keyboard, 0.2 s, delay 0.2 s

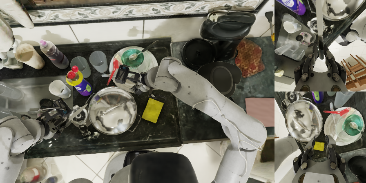R -20 849 226, -52 85 6, 27 10 96, 33. L -315 838 52, 20 96 18, 67 0 -74, 14. Camera 1073, 0 97 23, 100 0 0

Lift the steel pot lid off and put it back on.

R> a24 f3 s27 i2 q12 l1 z6 L> d1 x14
